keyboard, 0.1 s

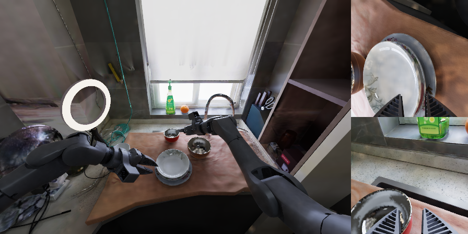R 35 569 701, -48 61 63, 86 16 49, 29. L -111 544 385, 53 77 36, -62 64 -45, 30. Base. Camera 650, 0 55 84, 100 0 0

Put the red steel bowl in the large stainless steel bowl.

R> a4 f6 w6 x1
